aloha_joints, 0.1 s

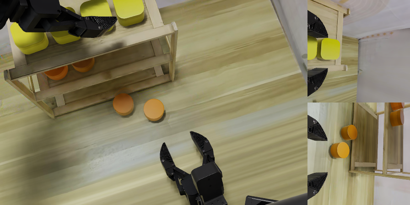R joints 22 -27 55 -100 -20 -8 -52, 237 -67 84, 84 2 -54, 3 -100 0, 63. L joints -51 34 -48 -97 19 39 -64, 487 -6 356, -2 -77 -64, -100 2 0, 60. Camera 160 28 979, 20 -8 -98, -37 -93 0
[-0.897, 0.591, -0.841, -1.696, 0.328, 0.687, -1.112, 0.57, 0.377, -0.463, 0.955, -1.741, -0.343, -0.142, -0.916, 0.60]

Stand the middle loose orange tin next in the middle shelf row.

[-0.741, 0.769, -0.692, -2.015, 0.448, 0.852, -0.980, 0.56, 0.233, -0.438, 0.936, -1.752, -0.391, 0.052, -0.756, 0.58]
